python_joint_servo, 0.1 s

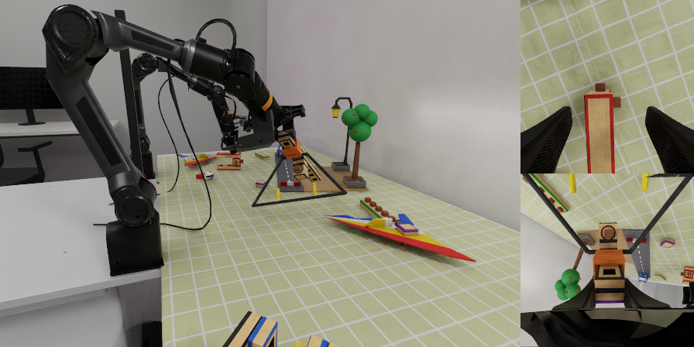R joints -4 71 -50 51 41 90, 343 -207 209, 66 44 -60, -70 65 -30, 31. L joints -1 92 -59 -10 45 26, 347 252 89, 28 -8 -95, -41 -91 -4, 72. Camera 32 -842 319, 35 89 -28, 93 -36 1
right.servo_j([-0.074, 1.245, -0.877, 0.884, 0.721, 1.564])
right.gripper.move(0.031)
left.servo_j([-0.026, 1.611, -1.036, -0.171, 0.782, 0.457])
left.gripper.move(0.072)

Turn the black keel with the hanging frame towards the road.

right.servo_j([-0.167, 1.248, -0.838, 0.975, 0.695, 1.698])
right.gripper.move(0.000)
left.servo_j([0.007, 1.637, -1.035, -0.198, 0.811, 0.467])
left.gripper.move(0.073)
